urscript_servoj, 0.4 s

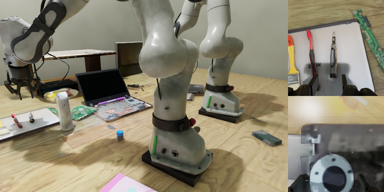R joints -26 16 -1 -147 0 163 -50, 397 -455 29, 1 0 -100, 38 -92 0, 88. L joints 1 27 20 -108 -33 143 61, 662 468 157, 29 -10 -95, -31 -95 0, 42. Camera -290 772 437, 58 -74 -32, -79 -62 0
servoj([-0.4522, 0.2748, -0.0140, -2.5731, 0.0068, 2.8377, -0.8647]) # right
rq_move(0) # right
servoj([0.0144, 0.4734, 0.3532, -1.8884, -0.5732, 2.5031, 1.0663]) # left
rq_move(133) # left

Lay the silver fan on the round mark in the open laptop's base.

servoj([-0.4522, 0.2723, -0.0132, -2.5759, 0.0068, 2.8377, -0.8647]) # right
rq_move(116) # right
rq_move(135) # left
